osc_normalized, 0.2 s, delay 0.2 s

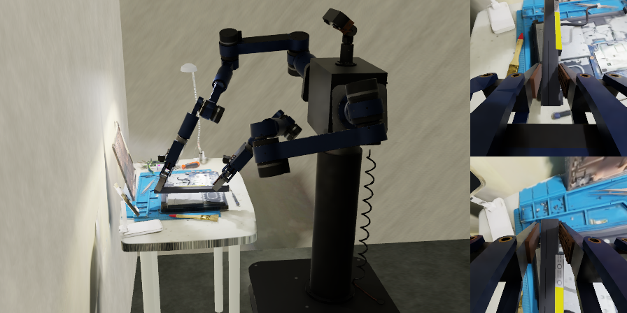R 595 -48 79, 45 19 -87, -13 -95 -27, 27. L 389 -18 88, 63 -7 -77, -13 -99 -2, 25. Camera 516 1773 853, -10 -93 -34, -99 11 0

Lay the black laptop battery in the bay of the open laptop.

[0.030, -0.239, -0.019, 0.011, 0.004, -0.322, 1.00, 0.160, 0.001, -0.013, 0.022, 0.006, -0.319, 1.00]
